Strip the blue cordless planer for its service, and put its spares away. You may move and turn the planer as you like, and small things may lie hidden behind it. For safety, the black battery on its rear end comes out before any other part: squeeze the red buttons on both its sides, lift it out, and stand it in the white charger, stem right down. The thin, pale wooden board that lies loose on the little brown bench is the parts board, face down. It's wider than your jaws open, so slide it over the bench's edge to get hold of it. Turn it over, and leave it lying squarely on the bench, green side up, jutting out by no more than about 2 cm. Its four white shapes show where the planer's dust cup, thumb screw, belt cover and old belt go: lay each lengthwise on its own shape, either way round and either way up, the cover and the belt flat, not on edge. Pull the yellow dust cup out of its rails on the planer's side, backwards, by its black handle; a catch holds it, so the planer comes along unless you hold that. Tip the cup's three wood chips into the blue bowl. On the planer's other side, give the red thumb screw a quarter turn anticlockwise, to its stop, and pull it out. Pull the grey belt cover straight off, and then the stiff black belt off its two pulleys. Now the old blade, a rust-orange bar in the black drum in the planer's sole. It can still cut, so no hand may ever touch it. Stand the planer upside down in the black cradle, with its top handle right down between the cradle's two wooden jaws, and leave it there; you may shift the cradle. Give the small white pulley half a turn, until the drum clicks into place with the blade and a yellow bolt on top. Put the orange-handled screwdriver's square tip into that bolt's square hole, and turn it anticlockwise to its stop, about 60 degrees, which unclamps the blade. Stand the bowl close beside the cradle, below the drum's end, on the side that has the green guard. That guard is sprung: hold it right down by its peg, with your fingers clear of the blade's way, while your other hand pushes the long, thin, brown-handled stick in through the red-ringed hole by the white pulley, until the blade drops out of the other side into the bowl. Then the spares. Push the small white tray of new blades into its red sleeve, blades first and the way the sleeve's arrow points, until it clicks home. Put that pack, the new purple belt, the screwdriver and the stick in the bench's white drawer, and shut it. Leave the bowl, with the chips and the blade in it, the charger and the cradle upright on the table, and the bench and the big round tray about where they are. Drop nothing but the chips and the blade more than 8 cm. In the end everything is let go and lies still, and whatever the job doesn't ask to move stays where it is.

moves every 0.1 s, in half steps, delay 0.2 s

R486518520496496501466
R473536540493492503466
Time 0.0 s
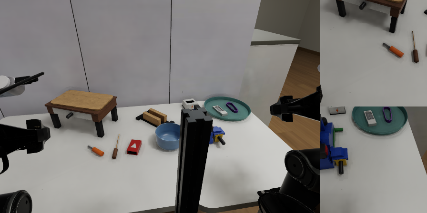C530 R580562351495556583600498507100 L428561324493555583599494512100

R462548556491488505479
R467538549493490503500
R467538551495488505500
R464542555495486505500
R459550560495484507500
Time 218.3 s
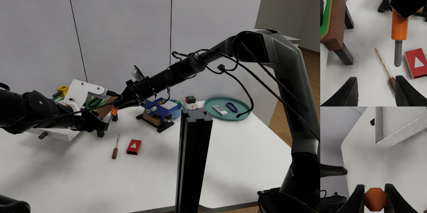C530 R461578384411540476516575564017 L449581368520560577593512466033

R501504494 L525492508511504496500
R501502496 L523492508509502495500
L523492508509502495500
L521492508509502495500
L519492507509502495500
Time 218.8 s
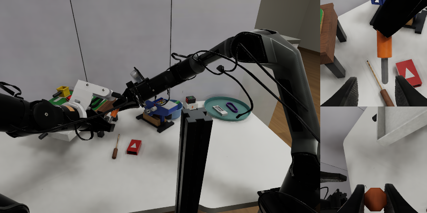C530 R461579382412539474515576564017 L455579368525553581592513463033

L513494506507500497500
L509496506
L505496507
L503496507
L503496507
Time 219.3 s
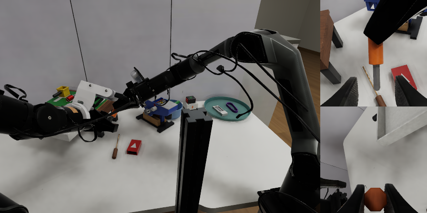C530 R461579382412539474515576564017 L457579368527551582592512462033

L503496507
L501496506
L501496504
L502498502
hold
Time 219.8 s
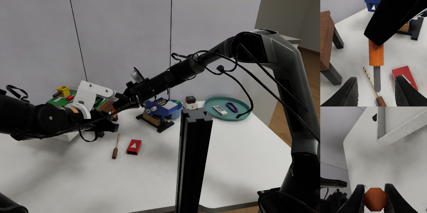C530 R461579382412539474515576564017 L457579369526550582592513463033

hold
hold
hold
L505506515
L509512528
L512512535
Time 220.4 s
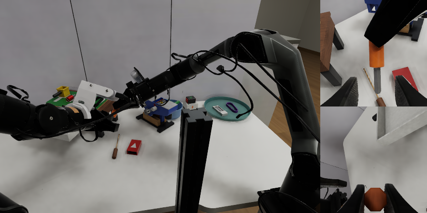C530 R461579382412539474515576564017 L457579369526550583592512463033

L508504526
L504502523
L502502523
L504502523
L504502521
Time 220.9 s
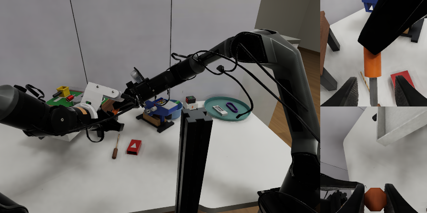C530 R461579382412539474515576564017 L460582373527551582592512463033

L502502521
L502502521
L501502518
L500498514
L499496508
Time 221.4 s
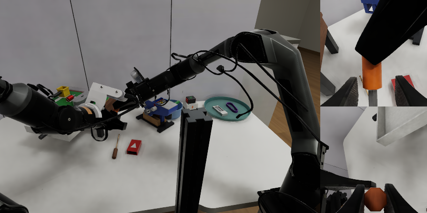C530 R461579382412539474515576564017 L461584377527551582592512463033

L497494506
L497496506
L497496506
L497496504
L498496502
hold
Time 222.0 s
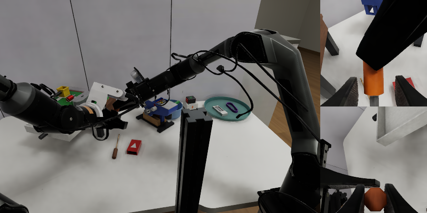C530 R461579382412539474515576564017 L461584378527550582592512463033

hold
hold
L500500500500502500467
L500500500500502500467
L500500500500500500481
L502500498500500500484
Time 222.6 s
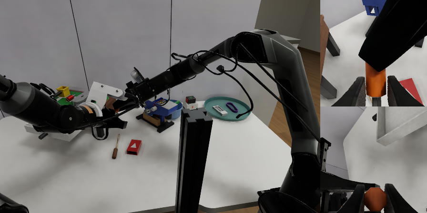C530 R461579382412539474515576564017 L461583378527550582592513463018

L500500498500500500484
L500500500500500500484
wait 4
R500500500500500500514
R500500500500500500514
R500500500500500500511
hold
hold
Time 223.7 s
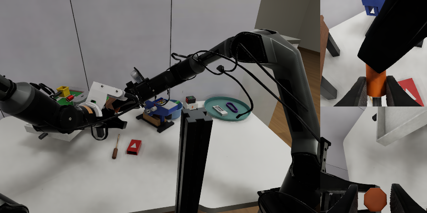C530 R461579382412539474515576564029 L461583378527550582592513462016

hold
R527488509
R552478517
R558474518
R562484539504506490500
R564498554505512483500
R559506555506514479500
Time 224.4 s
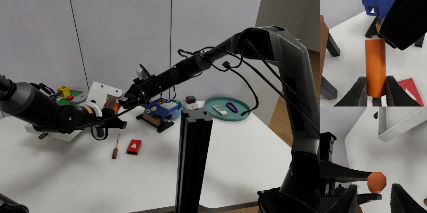C530 R467576384412540473515576564029 L461583378527550582592513462016

R560510565506516475507
R558512573509518473507
R554508574510520475500
R555508579511522473500 L474506508491492503490
R557510583513522474500 L451510516481486505490
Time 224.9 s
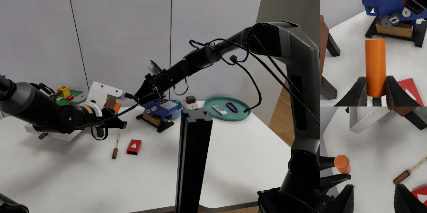C530 R478578391417552479528571564036 L461583378527550582592513462016

R551508578512522476500 L442514518479484506490
R555510581513522474500 L436514519474486508490
R557512581513522474500 L432512519474486508490
R556512577512522476500 L434512517474488508490
R557518579510524475500 L432516515472488507490
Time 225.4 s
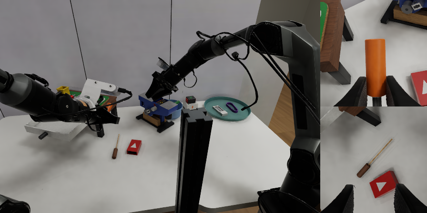C530 R489581404428568491548559564036 L451585382518560578595510470016

R559524581511524473500 L428520516468488507490
R555522579510524475500 L431520514471490505490
R557522581512524476500 L427520514469492505490
R557524581514524476500 L422520515467492500490
R553522578516524478500 L425518513468492498490
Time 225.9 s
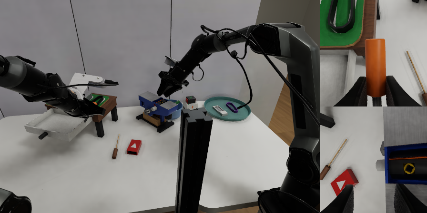C530 R499584415440580502564547561036 L439586386509572569597510478016

R553526578516524478500 L423518513468494498490
R551528580516526478500 L421516513466494498490
R548528575516524478500 L425516511468494498490
R548534573516524478500 L423516511467496500490
R547536569518522479500 L423518511468496498490
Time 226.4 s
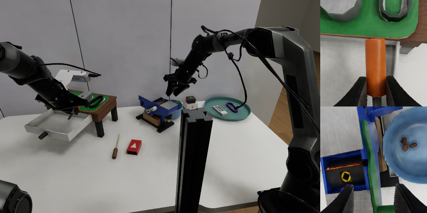C530 R509590427455588514577531556036 L423588391506584554599504484017

R543534566518522481500 L425518509468496498490
R533524554515518486500 L444516505474496498490
R528520550514514488500 L468514496484500499490
R525518545514512490500 L487510492490500500490
R523518543514512490500 L495508491494502501490
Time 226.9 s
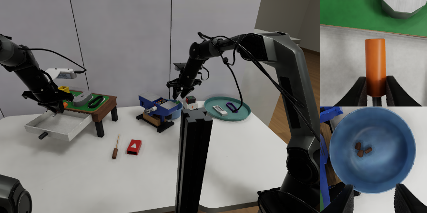C530 R518598437472593525587513547036 L407590396505593537599500488017

R517516540512510492500 L497506491
R514512535511510496500 L497506491
R513508533511508498500 L497508491
R511506530511508498500 L497506493
R511508530509508495500 L499504496
